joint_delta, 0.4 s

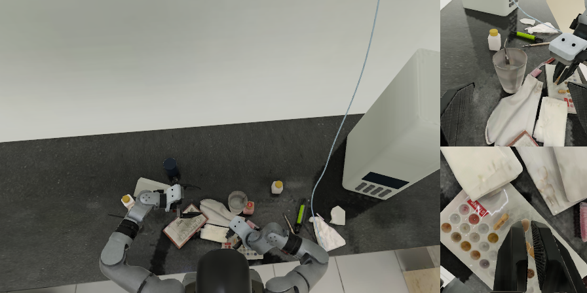R joints -42 -51 42 -31 108 67 -53, 202 -69 35, 28 29 -92, 71 -71 -1, 6. L joints -70 74 -72 10 -74 -6 -62, 296 74 185, 8 -95 -31, -100 -9 2, 82. Camera 14 17 1084, 48 -2 -88, -3 -100 1

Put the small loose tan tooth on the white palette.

R529497498489454495523494 L500500500500500500500501
